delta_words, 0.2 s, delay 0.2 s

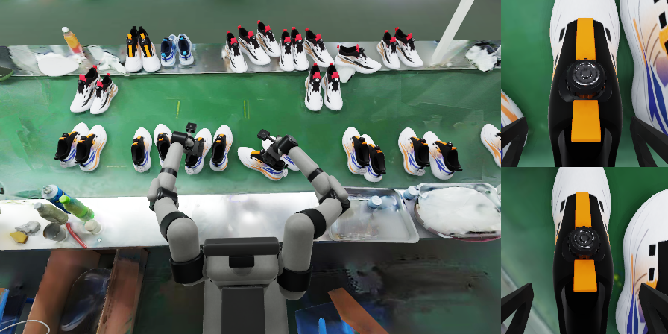R 108 1208 729, -31 93 22, 56 -1 83, 89. L -268 1247 775, 8 92 38, 98 0 -21, 89. Camera 1315, 1 88 48, 100 -1 0

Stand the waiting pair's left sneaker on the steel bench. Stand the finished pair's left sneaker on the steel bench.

R left 4 down 31 near 1 tipnear 1 L right 2 down 19 away 1 tipaway 0
